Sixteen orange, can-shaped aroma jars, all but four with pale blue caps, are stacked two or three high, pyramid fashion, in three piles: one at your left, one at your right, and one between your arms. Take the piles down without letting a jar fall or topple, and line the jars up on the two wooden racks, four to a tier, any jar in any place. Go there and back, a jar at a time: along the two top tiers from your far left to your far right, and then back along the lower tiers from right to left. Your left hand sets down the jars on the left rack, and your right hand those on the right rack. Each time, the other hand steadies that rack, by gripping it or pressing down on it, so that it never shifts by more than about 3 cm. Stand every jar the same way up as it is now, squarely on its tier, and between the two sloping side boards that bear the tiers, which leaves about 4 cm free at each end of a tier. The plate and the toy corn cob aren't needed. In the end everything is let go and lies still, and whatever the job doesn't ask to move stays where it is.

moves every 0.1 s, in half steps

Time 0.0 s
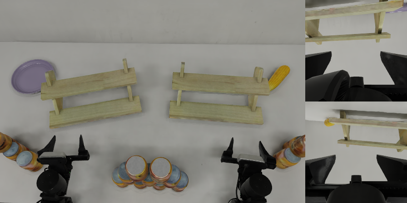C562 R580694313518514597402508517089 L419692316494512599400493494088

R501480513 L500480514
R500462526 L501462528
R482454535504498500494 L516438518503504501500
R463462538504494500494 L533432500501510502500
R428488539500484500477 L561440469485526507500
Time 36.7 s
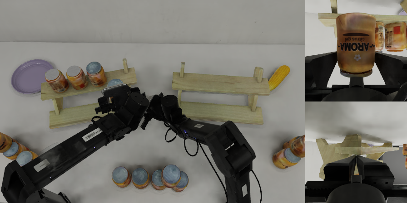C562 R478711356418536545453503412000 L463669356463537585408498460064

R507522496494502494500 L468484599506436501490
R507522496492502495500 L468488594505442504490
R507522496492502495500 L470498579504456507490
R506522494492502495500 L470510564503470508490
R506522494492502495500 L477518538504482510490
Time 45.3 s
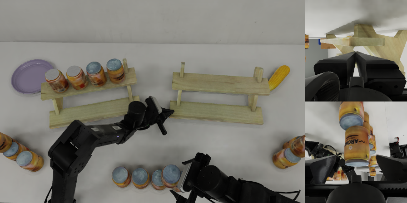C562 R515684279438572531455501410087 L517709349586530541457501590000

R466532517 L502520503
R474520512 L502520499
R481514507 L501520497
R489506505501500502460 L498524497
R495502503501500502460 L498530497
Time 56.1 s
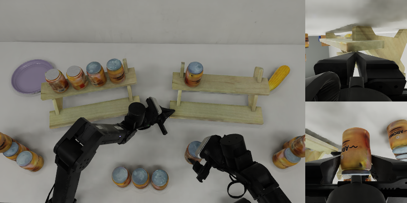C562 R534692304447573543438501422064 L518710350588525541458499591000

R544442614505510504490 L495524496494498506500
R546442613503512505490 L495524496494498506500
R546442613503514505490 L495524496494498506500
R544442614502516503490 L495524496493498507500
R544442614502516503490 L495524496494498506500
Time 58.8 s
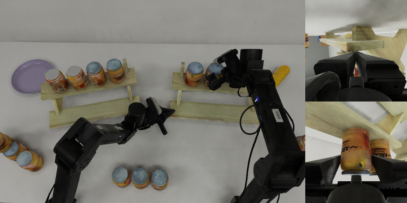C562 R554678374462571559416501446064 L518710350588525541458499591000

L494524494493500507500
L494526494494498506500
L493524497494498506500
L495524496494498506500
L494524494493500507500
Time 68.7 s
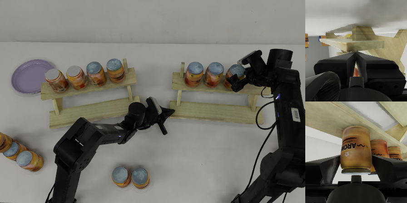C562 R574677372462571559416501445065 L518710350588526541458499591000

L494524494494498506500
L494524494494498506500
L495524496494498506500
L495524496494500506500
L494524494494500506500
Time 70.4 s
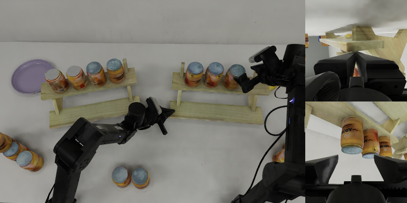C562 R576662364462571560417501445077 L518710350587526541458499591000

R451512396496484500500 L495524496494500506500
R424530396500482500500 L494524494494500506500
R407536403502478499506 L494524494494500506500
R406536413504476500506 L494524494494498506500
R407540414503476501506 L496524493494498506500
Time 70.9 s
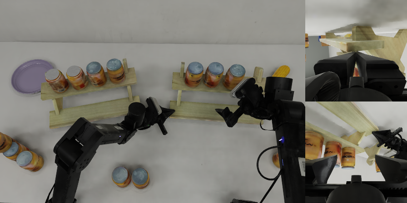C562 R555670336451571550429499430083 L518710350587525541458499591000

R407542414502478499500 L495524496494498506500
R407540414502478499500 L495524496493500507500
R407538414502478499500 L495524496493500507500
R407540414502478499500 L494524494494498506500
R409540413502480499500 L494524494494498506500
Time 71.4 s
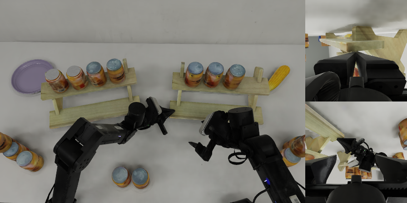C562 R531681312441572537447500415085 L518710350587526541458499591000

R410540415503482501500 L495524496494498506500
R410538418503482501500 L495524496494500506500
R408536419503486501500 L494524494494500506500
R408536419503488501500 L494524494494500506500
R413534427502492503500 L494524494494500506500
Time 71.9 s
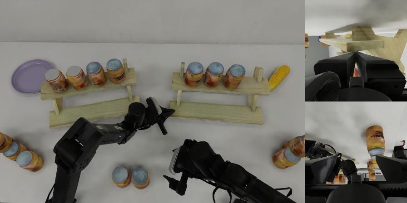C562 R508692289436572525464501407085 L518710350587526541458499591000

R417530432502494503500 L494524494494500506500
R434520449 L496524493494500506500
R450512466502504503500 L496524493494500506500
R474502488502506503500 L494524494494500506500
R491498501502506503500 L494524494494500506500
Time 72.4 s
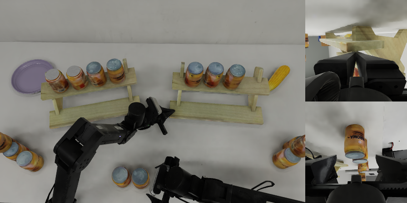C562 R495697277435572522468500405085 L518710350587526541458499591000

R499496506 L496524493494500506500
R500496504 L496524493494500506500
R499494506 L496524493494500506500
R499496506 L494524494494500506500
R499496503 L495524496494500506500
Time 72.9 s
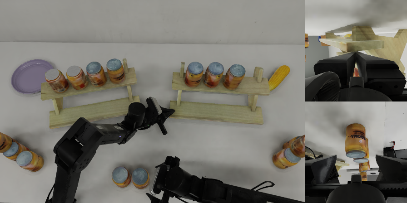C562 R495697278434572524466500406085 L518710350587526541458499591000

L494524494494500506500
L494524494494500506500
L496524493494500506500
L496524493494500506500
L494524494494498506500
L494524494494498506500
R489514505 L495524496494500506500
R475528509 L495524496493500507500
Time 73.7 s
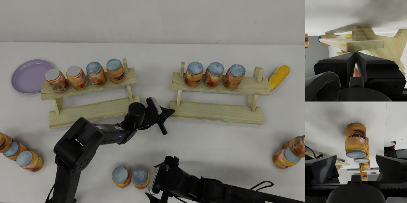C562 R494699279434572524466500406085 L518710350588525541458499591000

R462544515 L494524494493500507500
R454548517 L494524494494498506500
R458542515 L494524494494498506500
R464534514 L495524496494498506500
R473524510 L495524496494500506500
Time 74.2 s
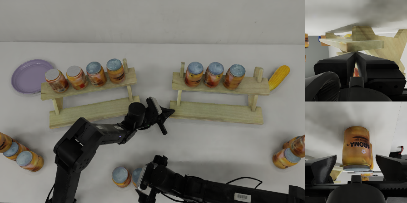C562 R485709282435572525465501406085 L518710350587526541458499591000

R483518506 L494524494494500506500
R490508504501498502460 L495524496494500506500
R497504499500498500460 L495524496494500506500
R499502498500496500474 L496524493494500506500
R499504498500498500481 L494524494494498506500
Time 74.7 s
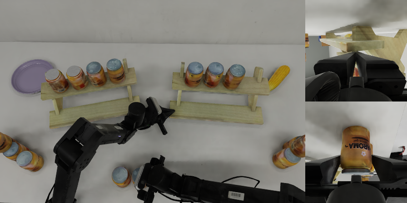C562 R483710283434571525465501406064 L518710350588525541458499591000

R500502500502498499480 L495524496494498506500
R500502500502498499480 L495524496493498507500
R508484497 L495524496493498507500
R515466498 L494526494494498506500
R541442516500502500490 L494524494494498506500
R560426535500506504490 L495524496494500506500
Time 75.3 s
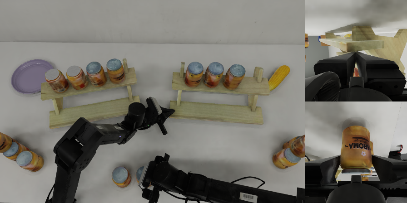C562 R490704284435572525465501406065 L518710350587525541457499591000

R588434556501510502490 L495524496493500507500
R602448568500512500490 L494524494493500507500
R610456572500512500490 L494524494494498506500
R608458573501512502490 L494524494494498506500
R607456572501512502490 L495524496494498506500
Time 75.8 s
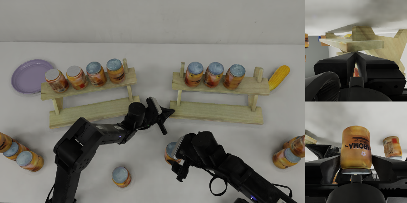C562 R514694301440572534452501412065 L518710350587526541458499591000

R604456571502510503490 L495524496494500506500
R603456569502510503490 L495524496494500506500
R602456570502512503490 L494524494494500506500
R602456570502512503490 L494524494494498506500
R602456570503514505490 L495524496494498506500
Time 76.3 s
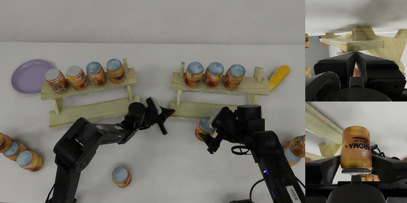C562 R542685321447573543437501422065 L518710350588526541458499591000

R601456569503514505490 L495524496494498506500
R600454571503514505490 L495524496494498506500
R598454573503512505490 L495524496494498506500
R598454573503512505490 L495524496494498506500
R597456571502512506490 L495524496494498506500
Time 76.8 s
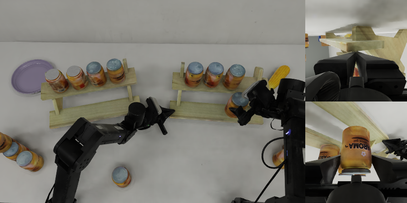C562 R570676341456573552425502434065 L518710350587525541458499591000

R597456571502512506490 L495524496494498506500
R588460567502510506490 L495524496494498506500
R580462563502508506490 L495524496494498506500
R556472562503506508490 L495524496494498506500
R536482560501504509490 L495524496494498506500
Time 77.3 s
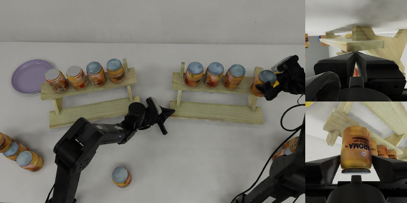C562 R596668361463573558417503444065 L518710350588525541458499591000

R497504559501502509490 L495524496494498506500
R469522555500502507490 L495524496494498506500
R467532542502502506490 L495524496494498506500
R479536527 L495524496494498506500
R496528512 L495524496494498506500
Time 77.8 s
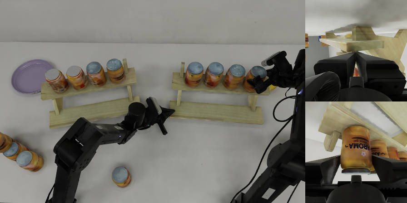C562 R592677369462573557416499445065 L518710350588525541458499591000

R497510507 L495524496494498506500
R496504505 L495524496494498506500
R497504502 L495524496494498506500
R497504502 L495524496494498506500
R497504502 L495524496494498506500
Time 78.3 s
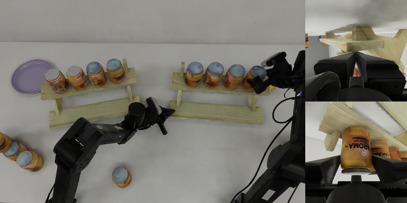C562 R592677370462571559416501446065 L518710350588525541458499591000

R496504500 L495524496494498506500
R496504500 L495524496494498506500
R497502499 L495524496494498506500
L495524496494498506500
L495524496494498506500
L495524496494498506500
L495524496494498506500
L495524496494498506500
L495524496494498506500
R499502498498498501514 L495524496494498506500
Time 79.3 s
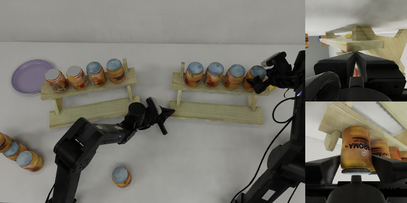C562 R592677370462571559416501446066 L518710350588525541458499591000

R499502498498498501514 L495524496494498506500
R497502499500498500511 L495524496494498506500
R501496502 L495524496494498506500
R501494502 L495524496494498506500
R501494502 L495524496494498506500
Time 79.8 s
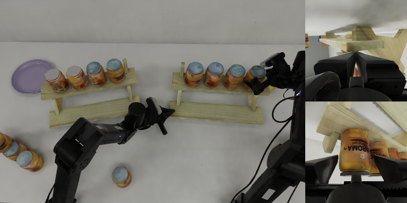C562 R592678370461572558417500445077 L518710350588525541458499591000

R501494502 L495524496494498506500
R506474494 L495524496494498506500
R509456487 L494524494494500506500
R511438469498504501500 L495524496494498506500
R513430456495504503500 L495524496494498506500
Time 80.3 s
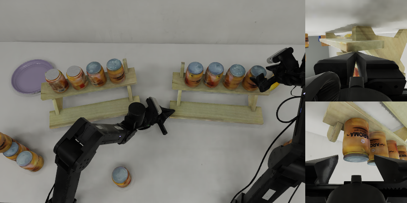C562 R594670369462571560416502445077 L518710350588525541458499591000

R512448426495522503500 L495524496494498506500
R509474402495538503500 L495524496494498506500
R524494404497554499506 L495524496494498506500
R540504413499562498506 L495524496494498506500
R549516421499566498505 L495524496494498506500
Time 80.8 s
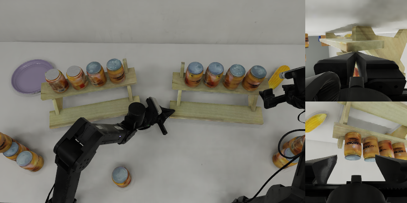C562 R598664345484572568403500477083 L518710350588525541458499591000

R550516426500566500500 L495524496494498506500
R549514428500566500500 L495524496494498506500
R549516428500568500500 L495524496494498506500
R550518426499568498500 L495524496494498506500
R552516422501568497500 L495524496494498506500
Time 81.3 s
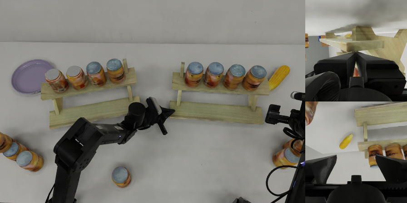C562 R607668326519573566404500527084 L518710350588525541458499591000

R553516416501568497500 L495524496494498506500
R553516412502568499500 L495524496494498506500
R554518406502562499500 L495524496494498506500
R554520402499558498500 L495524496494498506500
R544516420499538498500 L495524496494498506500
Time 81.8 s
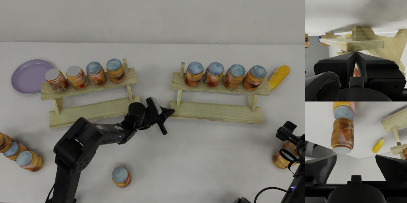C562 R618673305547573551426500568084 L518710350588525541458499591000

R533512436499522498500 L495524496493498507500
R516506466499510498500 L495524496494498506500
R504500488 L495524496494498506500
R502498496 L495524496494498506500
R502500496 L495524496494498506500
R502500496 L495524496494498506500
R502498496 L495524496494498506500
R502498496 L495524496494498506500
L495524496494498506500
L495524496494498506500
L495524496494498506500
L495524496494498506500
L495524496494498506500
L495524496494498506500
L495524496494498506500
R511514510 L495524496494498506500
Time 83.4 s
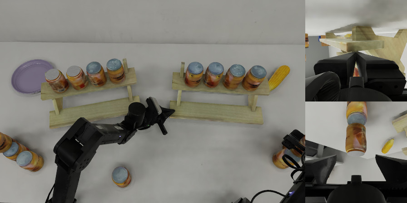C562 R621674299550572547431501573084 L518710350588525541458499591000

R519528519 L495524496494498506500
R530542528 L495524496494498506500
R537546536 L495524496494498506500
R536540534 L495524496494498506500
R531532530 L495524496494498506500
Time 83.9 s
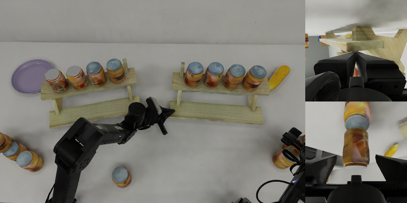C562 R628686305549574546431501573084 L518710350588525541458499591000

R523518521 L495524496494498506500
R517514515 L495524496494498506500
R509504511503498498460 L495524496494498506500
R504500507503498498460 L495524496494498506500
R500498504502500499474 L495524496494498506500
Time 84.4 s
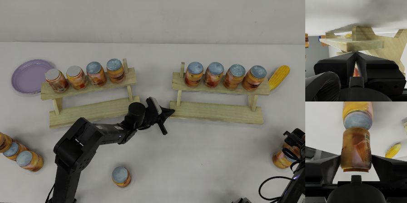C562 R630688307550573547431501573064 L518710350588525541458499591000

R500500504502500499481 L495524496494498506500
R500500504503500501480 L495524496494498506500
R502498503503500501480 L495524496494498506500
R496484500 L495524496494498506500
R492468498 L495524496494498506500
R471456511502498499490 L495524496494498506500
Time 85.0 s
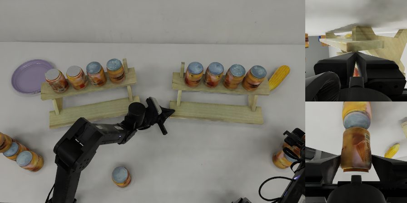C562 R629686307549574546431501572064 L518710350588525541458499591000

R455452526503496498490 L495524496494498506500
R431474548502490499490 L495524496494498506500
R415494564502488499490 L495524496494498506500
R410508574502484499490 L495524496494498506500
R410514579503484498490 L495524496494498506500
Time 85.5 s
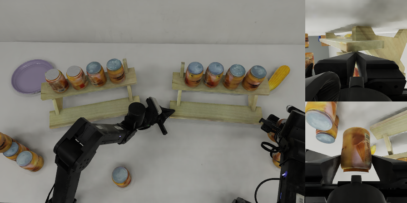C562 R608685321542574552421501561064 L518710350588525541458499591000

R415516583505484497490 L495524496493498507500
R418512588508484497490 L495524496494498506500
R440512588508488497490 L494524494494498506500
R457510589508490497490 L495524496494498506500
R487516580508496497490 L495524496494500506500
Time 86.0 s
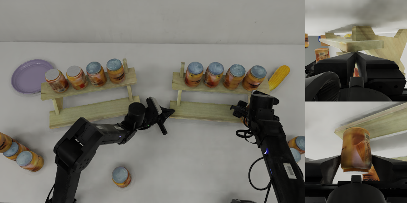C562 R591692341533575557413501549065 L518710350587525541457499590000

R502522570508498497490 L494524494493500507500
R507526545506500498490 L494524494493500507500
R506526527506500498490 L494526494494500506500
R505518516505500497490 L494524494494500506500
R505512511505500497490 L496524493494500506500
